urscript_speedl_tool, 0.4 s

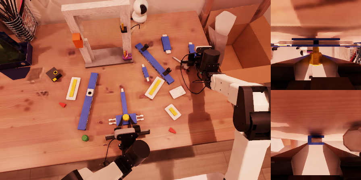R 299 728 514, -3 52 85, -100 0 -4, 28. L -36 711 183, -13 33 93, -99 0 -14, 26. Camera 752, 0 91 40, 100 0 0

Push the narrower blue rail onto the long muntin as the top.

speedl(in_tool([-0.011, 0.099, -0.131, -0.37, 0.19, -0.37]), a=5) # right
rq_move(255) # right
speedl(in_tool([0.000, -0.001, -0.001, 0.00, 0.00, 0.00]), a=5) # left
rq_move(255) # left
